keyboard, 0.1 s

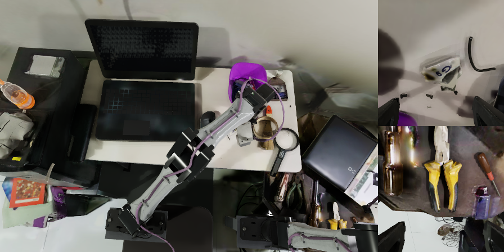R 595 853 -80, -1 100 0, 100 1 -7, 72. L 187 844 307, -1 99 11, -96 2 -28, 65. Camera 1003, 1 94 33, 100 -1 0

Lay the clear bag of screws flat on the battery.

-
